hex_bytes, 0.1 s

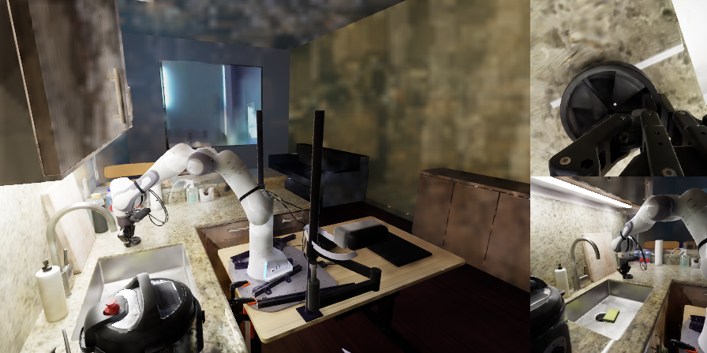R -697 658 1225, 2 100 -1, -1 -1 -100, 9. Camera 834, 0 24 97, 100 0 0

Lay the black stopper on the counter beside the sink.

802802806800800800FFF
